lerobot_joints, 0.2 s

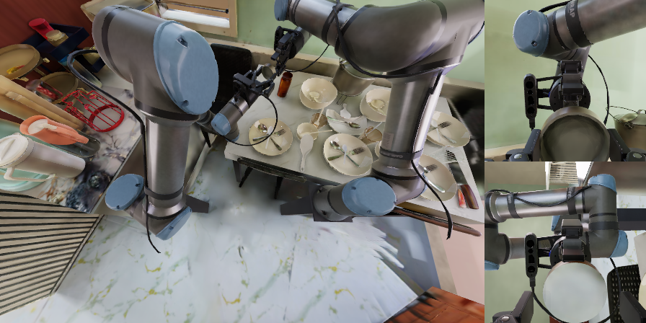R joints -70 -135 -54 -155 146 -76, 510 -105 270, -77 62 -17, 13 -11 -99, 79. L joints -119 -130 -119 78 81 -2, 488 -87 267, 77 -62 17, -63 -78 0, 62. Camera -70 3 648, 38 2 -92, 2 -100 -1
{"right_j1.pos": -70.3, "right_j2.pos": -135.2, "right_j3.pos": -53.6, "right_j4.pos": -155.2, "right_j5.pos": 146.2, "right_j6.pos": -76.4, "right_grip.pos": 90, "left_j1.pos": -119.2, "left_j2.pos": -130.0, "left_j3.pos": -119.4, "left_j4.pos": 78.1, "left_j5.pos": 81.1, "left_j6.pos": -1.8, "left_grip.pos": 71}

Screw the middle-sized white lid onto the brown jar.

{"right_j1.pos": -69.9, "right_j2.pos": -134.6, "right_j3.pos": -54.6, "right_j4.pos": -154.5, "right_j5.pos": 146.5, "right_j6.pos": -76.2, "right_grip.pos": 90, "left_j1.pos": -119.2, "left_j2.pos": -130.0, "left_j3.pos": -119.4, "left_j4.pos": 78.1, "left_j5.pos": 81.1, "left_j6.pos": -1.8, "left_grip.pos": 55}
